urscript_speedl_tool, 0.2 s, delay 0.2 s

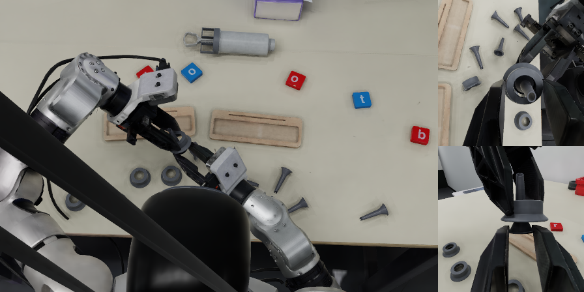R -57 810 349, -77 0 64, 64 3 77, 21. L -70 787 362, 71 66 -24, -1 -33 -94, 32. Camera 955, 0 91 40, 100 0 0

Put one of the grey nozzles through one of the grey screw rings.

speedl(in_tool([0.001, -0.002, 0.000, 0.02, -0.02, 0.00]), a=5) # right
rq_move(226) # right
speedl(in_tool([0.000, 0.000, 0.000, -0.01, 0.01, -0.01]), a=5) # left
rq_move(120) # left
